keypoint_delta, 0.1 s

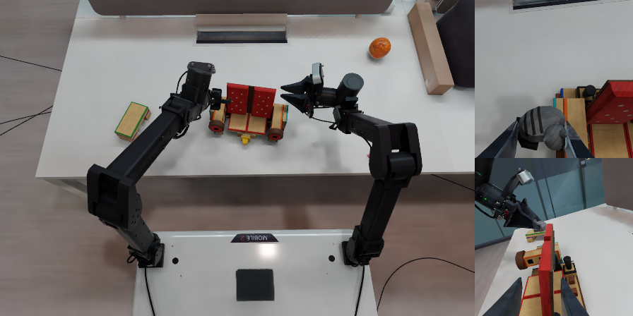R 152 738 504, -99 0 14, 14 24 96, 37. L -93 745 501, 9 72 69, 99 0 -13, 44. Camera 907, 1 93 36, 100 -1 0

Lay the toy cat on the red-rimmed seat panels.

R500500500500500500500500500 L524500485458496509545497498
